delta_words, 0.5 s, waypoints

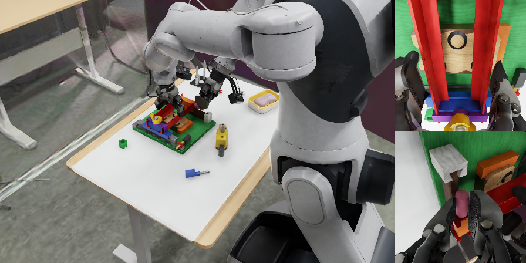R 20 813 1131, -44 85 -28, -50 -50 -71, 14. L -90 807 1094, 10 99 14, 81 0 -59, 76. Camera 883, 0 64 77, 100 0 0

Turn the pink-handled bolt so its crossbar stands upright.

R right 2 down 2 away 3 tipnear 15 tipleft 10 close 14 L right 0 tipaway 0 close 6
